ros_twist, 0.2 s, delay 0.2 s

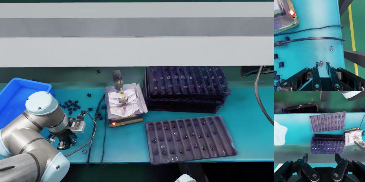R 370 -377 424, 46 -2 -89, 2 100 -1, 88. L 346 219 27, 0 0 -100, -99 12 0, 29. Camera 74 -57 758, 59 -1 -81, -1 -100 0

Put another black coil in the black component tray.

right_twist: {linear: {x: 0.000, y: 0.000, z: 0.000}, angular: {x: 0.00, y: 0.00, z: 0.00}}
right_gripper: {position: 0.088}
left_twist: {linear: {x: 0.002, y: 0.002, z: 0.000}, angular: {x: 0.00, y: 0.00, z: 0.00}}
left_gripper: {position: 0.029}
